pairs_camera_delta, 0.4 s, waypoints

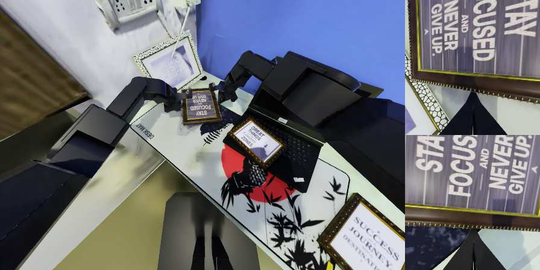R 90 -171 633, -37 45 81, -23 -89 39, 0. L -114 -142 609, 30 14 94, 11 98 -18, 0. Base. Camera 494, -1 -50 -86

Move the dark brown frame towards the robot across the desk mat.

R: position x=-6 y=+8 z=-19 rotation rx=-1.1 ry=+3.5 rz=+2.3 | L: position x=-4 y=+5 z=-13 rotation rx=+0.7 ry=+2.2 rz=+2.6 | base forward=+0 left=+0 turn_left=+0.0
